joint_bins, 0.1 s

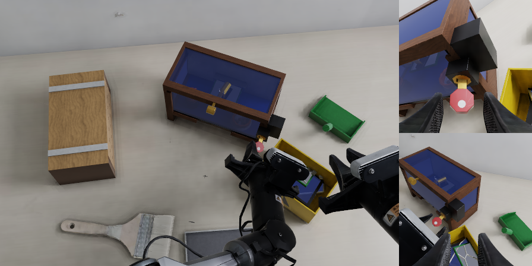R joints 15 45 -35 0 25 0, 260 -236 275, 85 22 -47, 25 -97 -1, 25. L joints -67 135 -93 86 52 -88, 362 -137 110, 92 -13 -38, -32 -81 -49, 38. Camera 4 33 950, 44 -6 -89, -13 -99 0

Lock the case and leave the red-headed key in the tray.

128 128 128 128 128 128 66 128 128 128 128 128 128 97
